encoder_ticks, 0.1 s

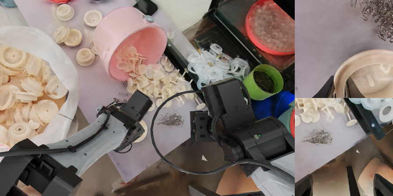R joints 14 67 48 -54 6 17, 234 -190 209, 30 -4 -95, -8 -100 2, 69. L joints -40 114 57 -33 -1 -71, 238 35 47, 0 2 -100, 51 -86 -2, 13. Camera 154 -26 775, 27 -2 -96, -10 -99 0
2208,2816,2593,1431,2122,2245,69,1597,3347,2694,1668,2035,1242,13

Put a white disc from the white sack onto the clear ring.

2208,2816,2593,1431,2122,2245,70,1596,3350,2676,1679,2035,1242,0
